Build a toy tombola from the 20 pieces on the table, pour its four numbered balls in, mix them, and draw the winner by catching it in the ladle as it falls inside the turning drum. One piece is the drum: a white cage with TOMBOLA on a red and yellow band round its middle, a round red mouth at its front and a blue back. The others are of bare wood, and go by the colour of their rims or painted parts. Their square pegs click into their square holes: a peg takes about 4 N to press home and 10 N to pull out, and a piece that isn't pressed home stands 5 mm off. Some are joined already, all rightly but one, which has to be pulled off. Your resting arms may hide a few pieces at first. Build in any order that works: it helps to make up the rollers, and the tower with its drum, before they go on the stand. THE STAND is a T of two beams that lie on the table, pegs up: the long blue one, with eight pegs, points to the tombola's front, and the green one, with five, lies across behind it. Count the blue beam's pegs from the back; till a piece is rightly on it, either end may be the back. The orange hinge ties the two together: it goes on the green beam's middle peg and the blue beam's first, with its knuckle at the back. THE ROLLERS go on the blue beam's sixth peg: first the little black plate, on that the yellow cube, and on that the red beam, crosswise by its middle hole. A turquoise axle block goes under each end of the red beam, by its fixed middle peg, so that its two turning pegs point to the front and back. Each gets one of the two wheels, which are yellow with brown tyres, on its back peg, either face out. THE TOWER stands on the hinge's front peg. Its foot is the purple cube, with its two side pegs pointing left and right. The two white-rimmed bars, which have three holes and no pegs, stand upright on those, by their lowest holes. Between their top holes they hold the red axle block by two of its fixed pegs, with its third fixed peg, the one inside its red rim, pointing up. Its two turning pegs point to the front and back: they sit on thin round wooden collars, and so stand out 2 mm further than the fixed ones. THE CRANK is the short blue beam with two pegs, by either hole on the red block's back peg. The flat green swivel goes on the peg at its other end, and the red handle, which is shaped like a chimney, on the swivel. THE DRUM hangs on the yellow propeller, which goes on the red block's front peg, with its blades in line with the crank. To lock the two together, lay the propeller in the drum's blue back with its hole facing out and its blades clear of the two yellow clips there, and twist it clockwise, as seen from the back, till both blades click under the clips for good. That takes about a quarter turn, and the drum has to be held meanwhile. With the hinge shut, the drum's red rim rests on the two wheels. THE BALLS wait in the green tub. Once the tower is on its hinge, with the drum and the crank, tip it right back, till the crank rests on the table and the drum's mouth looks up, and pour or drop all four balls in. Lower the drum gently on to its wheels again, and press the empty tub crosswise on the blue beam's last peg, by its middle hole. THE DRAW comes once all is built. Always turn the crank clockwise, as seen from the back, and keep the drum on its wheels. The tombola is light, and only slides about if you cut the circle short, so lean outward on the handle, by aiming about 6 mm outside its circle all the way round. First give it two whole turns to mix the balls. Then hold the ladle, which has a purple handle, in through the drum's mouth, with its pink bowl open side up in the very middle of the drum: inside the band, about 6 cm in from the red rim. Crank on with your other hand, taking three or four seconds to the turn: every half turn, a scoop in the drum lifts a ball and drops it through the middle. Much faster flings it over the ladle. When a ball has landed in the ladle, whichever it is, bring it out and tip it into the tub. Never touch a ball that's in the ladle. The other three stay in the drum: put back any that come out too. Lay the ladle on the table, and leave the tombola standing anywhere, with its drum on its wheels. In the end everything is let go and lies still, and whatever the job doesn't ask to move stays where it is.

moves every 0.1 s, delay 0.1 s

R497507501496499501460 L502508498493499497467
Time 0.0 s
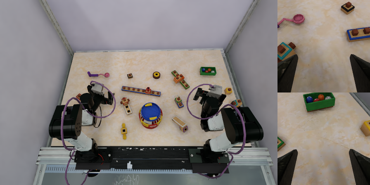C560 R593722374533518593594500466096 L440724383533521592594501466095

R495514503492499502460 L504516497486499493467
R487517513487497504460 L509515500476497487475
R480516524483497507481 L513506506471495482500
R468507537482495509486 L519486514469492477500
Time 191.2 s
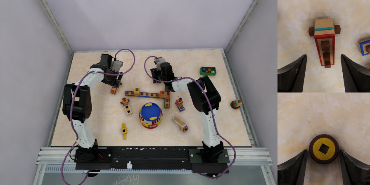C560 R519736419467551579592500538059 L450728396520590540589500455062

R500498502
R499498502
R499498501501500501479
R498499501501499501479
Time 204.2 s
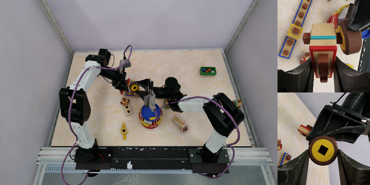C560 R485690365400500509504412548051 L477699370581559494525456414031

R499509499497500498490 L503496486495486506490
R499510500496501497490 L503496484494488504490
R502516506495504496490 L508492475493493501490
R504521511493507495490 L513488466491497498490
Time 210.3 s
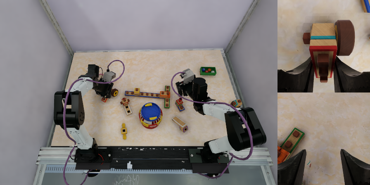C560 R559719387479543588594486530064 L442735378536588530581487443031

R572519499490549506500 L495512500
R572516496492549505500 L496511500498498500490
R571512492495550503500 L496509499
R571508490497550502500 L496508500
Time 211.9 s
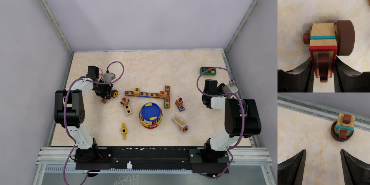C560 R622727365589536527529502404064 L441737378535589530582486444031

R530490483500516489500
R522494489498510493500
R514494490497507494500
R511495489495506495500
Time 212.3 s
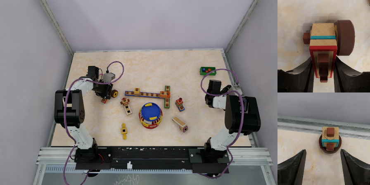C560 R629727363594530517516505401064 L441737379535589530582486444031

R509495489495505495500
R508496488494505495500
R508496488494505495500
R508497487494506495500
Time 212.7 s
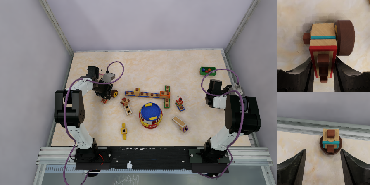C560 R630727363594530517516506401064 L441737379535589530582486444031

R508497487493505495500
R507497488494505495500
R506497490495504496500
R503498493496503498500
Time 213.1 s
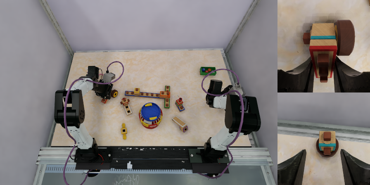C560 R631726361595528514513503401064 L441737379535589530582486444031

R501499496498502499500
hold
hold
R500499503
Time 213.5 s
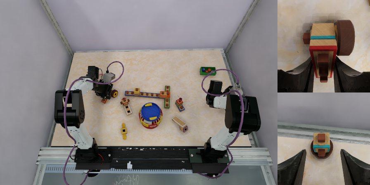C560 R632726359596526510511499401064 L441737379535589530582486444031

R500499504
R500499504
R500499504
R500499504
R499499503
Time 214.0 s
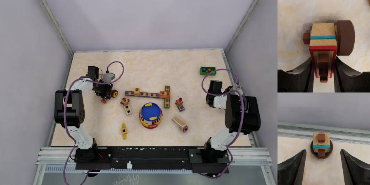C560 R632726359596526510511499401064 L441737379535589530582486444031

R500500502
hold
hold
hold
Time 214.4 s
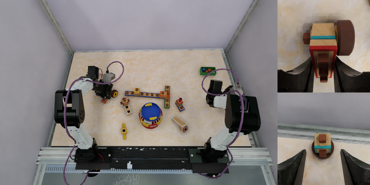C560 R632726359596526510511500401064 L441737379535589530582486444031

R501500503
R503500505501499500500
R507502506502498500500
R509503508503498500500
R510505507502497500500
R509507505500497501500
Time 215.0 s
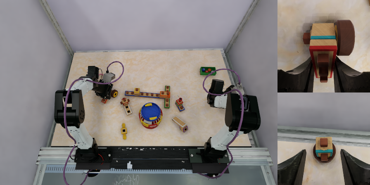C560 R635726361596525510509503400064 L441737379535589530582486444031

R508509503499497501500
R508510501498497501500
R508511500498497501500
R508512500498497501500
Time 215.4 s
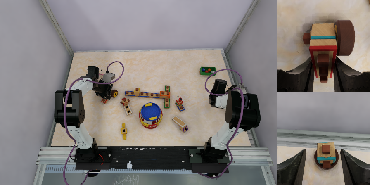C560 R638727362596525510509503400064 L441737379535589530582486444031

R505511498497497501500
R503510498497497501500
R500508497497497501480
R499507497497497501480
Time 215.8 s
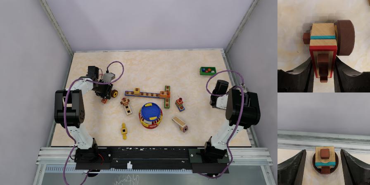C560 R640729361596525509509503400061 L441737379535589530582486444031

R498506497498498501480
R498506497498498501493
R498506497498498501495
R498506497498498501500
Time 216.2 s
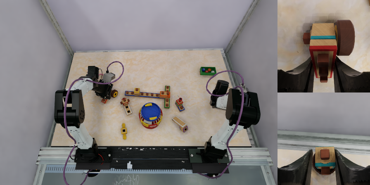C560 R640729361596525510509502400039 L441737379535589530582486444031

R498505498498498501500
R499503499
R499501500499499501479
R500500500499499501479
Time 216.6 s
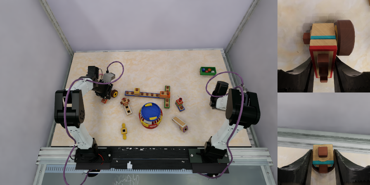C560 R640731361596526511511501401036 L441737379535589530582486444031

R500500500500500500485
R500500500500500500487
R500500500500500500487
R500500500500500500487
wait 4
L500500499500500500514
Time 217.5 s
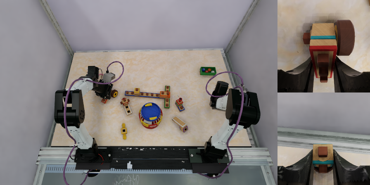C560 R640731361596526511511501401031 L441737379535589530582486444031

L500500500500500500514
R500501499 L500500499500500500513
R500501499499500500490 L501497500
R500500498498500501490 L500496498500500500500
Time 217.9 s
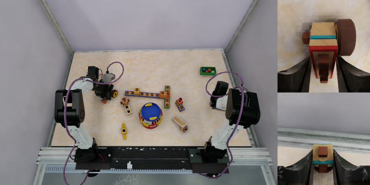C560 R640731361596526511511501401031 L440738378536589529582485444043

R499499497496500501490 L499494497499500500500
R498491499495498502490 L498487493497499500500
R497483500495497503490 L497480490495499500500
R484476516496485504490 L494465489493493498500
R472470534500475505490 L493450490493488495500
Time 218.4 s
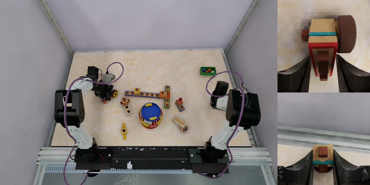C560 R639730360595529512513497401031 L439738376535590525582484445044

R459471547504466504490 L493446496492475491500
R449477551505461503490 L494446499492463487500
R443484545504460501490 L496455499491457485523
R442486542505460500490 L498463498489454483523
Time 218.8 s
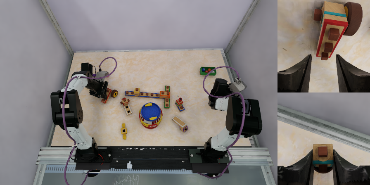C560 R628725370586534539541499409031 L434730374533592523591476466047

R440481539507461498490 L501468500489454482516
R438475538510461497490 L503470502489454482500
R436472535513461496490 L503470505490454482500
R435470532515461495490 L503472506490454481500
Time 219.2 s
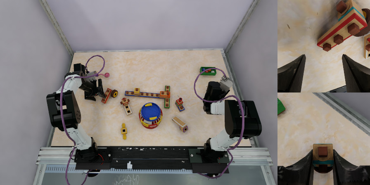C560 R611727378565536567572498431031 L430728371532592523593465511067

R443475526516467495490 L502473506490453481500
R450479521516472495490 L502475506489453481500
R468491514513484497490 L502478506489455481500
R484504508508493499490 L502480506490456481500
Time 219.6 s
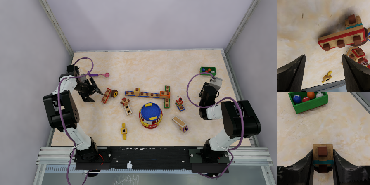C560 R596726383542529586590499456031 L427727372532591525574459553067

R493506505505498500490 L506486507493466485500
R496501505505499501490 L510491508497474488500
R496498504504499501490 L514491508501487492500
R496500502 L515490506503495494500
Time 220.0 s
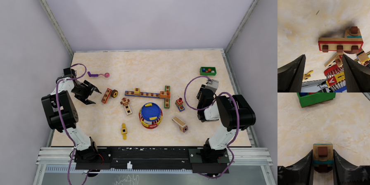C560 R594731383540528587591499459031 L426728371533591524550461578067

R497499502 L513486507505499496500
R497499501 L513485507506500496500
R497499501 L512485507505499496500
R496499501 L512485506505499496500
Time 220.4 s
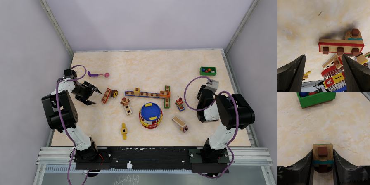C560 R594731383540527588591499459031 L426729371533591525547462579067

R496499501 L512484507505499496500
R496499501 L512484507505499496500
R497499501 L510484506505499497500
R497499501 L508486505505500498500
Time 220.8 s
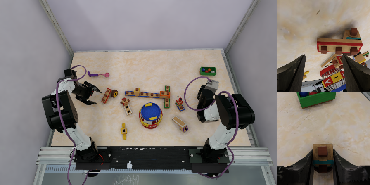C560 R594731383540527588591499459031 L427728372534590526546460579067

R497499501 L504491503503500499500
R497499501 L501498501
R498500501 L500502500
L499503500
